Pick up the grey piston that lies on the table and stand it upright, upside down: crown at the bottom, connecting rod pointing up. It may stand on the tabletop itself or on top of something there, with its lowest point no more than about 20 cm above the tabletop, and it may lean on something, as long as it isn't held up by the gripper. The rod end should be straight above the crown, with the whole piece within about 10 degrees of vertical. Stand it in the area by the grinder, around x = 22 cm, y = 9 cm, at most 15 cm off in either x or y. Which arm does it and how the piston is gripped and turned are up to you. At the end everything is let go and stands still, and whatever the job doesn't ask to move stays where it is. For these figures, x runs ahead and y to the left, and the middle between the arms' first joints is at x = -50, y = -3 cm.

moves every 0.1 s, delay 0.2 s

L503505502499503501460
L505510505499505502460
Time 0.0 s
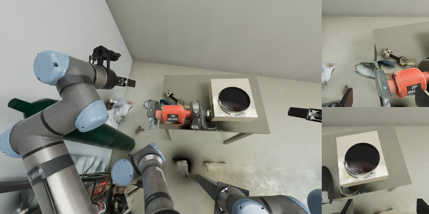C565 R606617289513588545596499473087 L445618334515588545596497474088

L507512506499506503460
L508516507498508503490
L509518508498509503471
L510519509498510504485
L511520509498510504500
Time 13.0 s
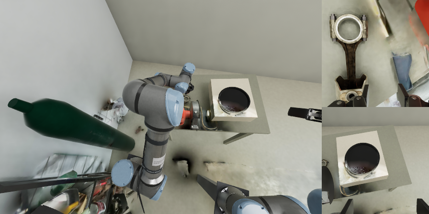C565 R606617289513588545596499473087 L500738384471596500439481423045

L511510511504501497500
L510512511505501496500
L511515511507502495500
L511517511507502495500
L511519511507502495500
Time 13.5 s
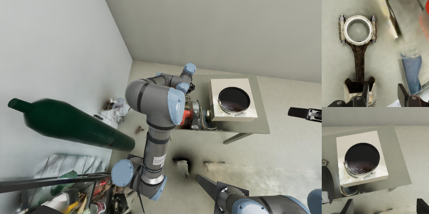C565 R606617289513588545596499473087 L503741387473596503438484423045

L511518511507502495500
L509519510506502496500
L507519509505501496500
L505519507504501497500
L503518506504501497500
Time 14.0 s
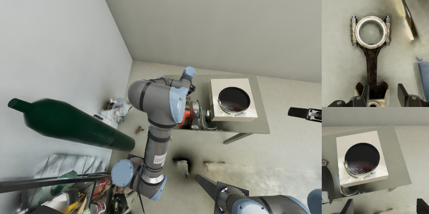C565 R606617289513588545596499473087 L506746391478597510436493424045

L502517506503501497500
L501516505503501498500
L501514505502501498500
L500513505
L500510504
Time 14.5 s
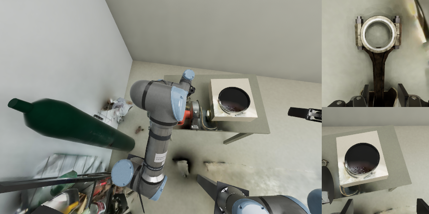C565 R606617289513588545596499473087 L508752392481597514435498424045

L499509503
L499508504
L499507504
L499507504
L499506503
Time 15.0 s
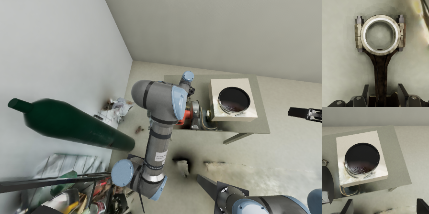C565 R606617289513588545596499473087 L508755393481597515434499425045

L499506503
L499505503
L499505503
L499504503
L499504503
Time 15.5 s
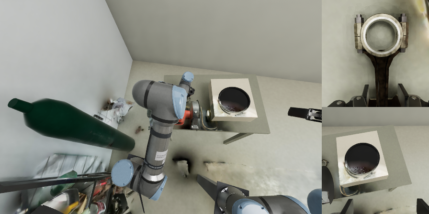C565 R606617289513588545596499473087 L508757393481597515434499425045

L499504503
L498504503
L498503503
L498503503
L499503503
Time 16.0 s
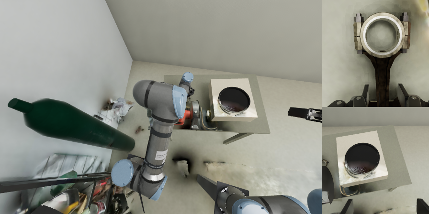C565 R606617289513588545596499473087 L507758394481597515434499425045

L499503502
L499503502
L499503502
L499503503
L499502503
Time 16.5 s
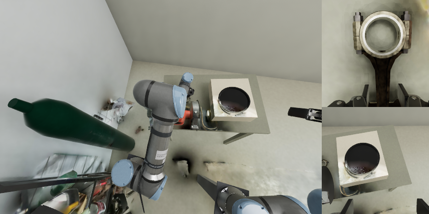C565 R606617289513588545596499473087 L507760394481597515434499425045

L499501502
L499500502
L499500502
hold
hold
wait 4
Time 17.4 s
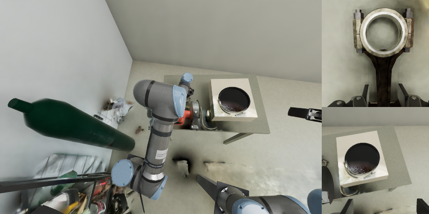C565 R606617289513588545596499473087 L507760394482597515434499425045

L500500499501500500460
L500500499501500500460
L500500499501500500460
hold
L500499499500500500470
L501499499500500500479
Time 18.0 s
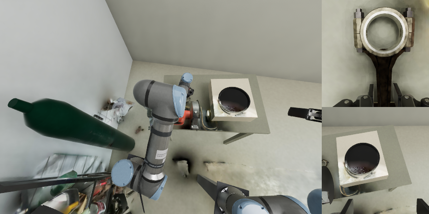C565 R606617289513588545596499473087 L507760395482597516434500425026

L501499499500500500479
L501499500500500500479
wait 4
L501494501498499497490
L501489501496499494490
L502483501493498490490
L502479502492498487490
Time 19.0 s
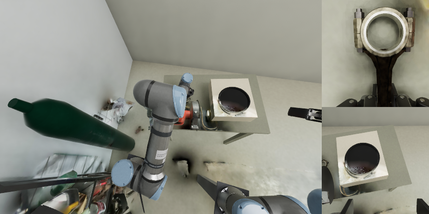C565 R606617289513588545596499473087 L507760394482597515434500425021

L502477502490498485490
L502480502492498487490
L503479502491498485490
L504479502489497482490
L504480502490497483490
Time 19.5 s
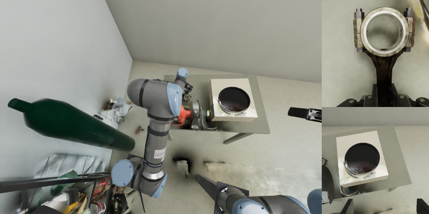C565 R606617289513588545596499473087 L508755394494600506436501423021

L505480502487497480490
L506479503486497477490
L507480503484497475490
L508480503483496473490
L509480503482496472490
